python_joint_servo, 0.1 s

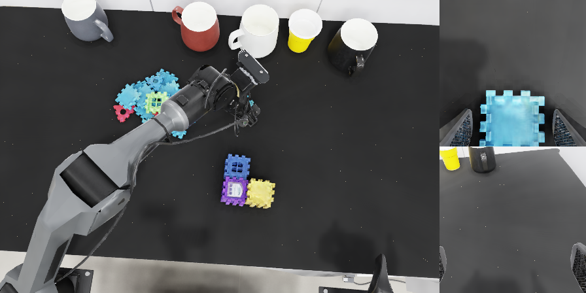R joints -4 -2 -30 -6 64 6, 97 -330 201, 89 -13 -44, -15 -99 -1, 100. L joints -40 135 -115 -1 51 9, 438 -52 14, 29 -28 -92, -73 -68 -3, 65. Camera 98 -28 798, 28 2 -96, 8 -100 0
right.servo_j([-0.063, -0.036, -0.526, -0.108, 1.124, 0.113])
right.gripper.move(0.100)
left.servo_j([-0.704, 2.365, -2.016, -0.009, 0.890, 0.162])
left.gripper.move(0.065)

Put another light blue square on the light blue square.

left.servo_j([-0.703, 2.354, -2.042, -0.008, 0.931, 0.162])
left.gripper.move(0.067)
